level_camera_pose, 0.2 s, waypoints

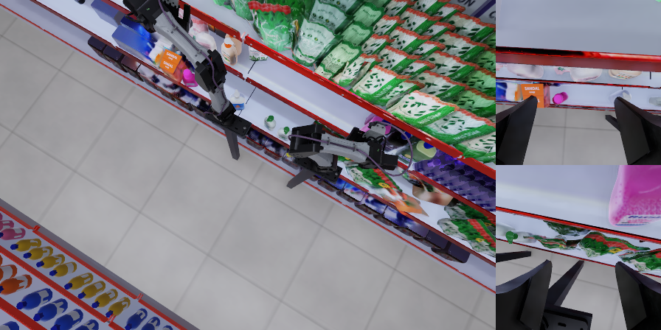R 452 1155 300, 18 65 74, 94 10 -32, 72. L -255 957 727, 38 56 74, 88 2 -47, 87. Camera 1588, 0 99 17, 100 0 0
R613789325518565574594510468072 L436739432538556574588502453087

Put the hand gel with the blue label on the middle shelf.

R605792334510569572597510477071
